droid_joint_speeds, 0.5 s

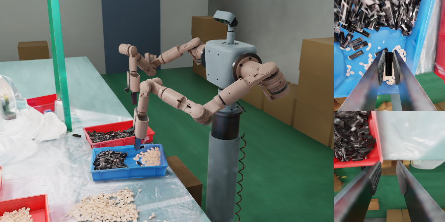R joints -37 55 66 -98 56 131 32, 431 -405 169, 1 -2 -100, 0 -100 2, 28. L joints -142 -105 145 -63 -33 94 -51, 543 75 96, 12 -13 -98, -12 -99 12, 14. Camera 941 1617 865, -32 -88 -34, -94 34 0

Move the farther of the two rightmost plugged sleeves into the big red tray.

[0.13, -0.03, -0.14, 0.04, 0.12, -0.04, 0.09, 0.67, -0.09, -0.07, -0.01, 0.14, -0.03, 0.14, -0.66, 0.90]
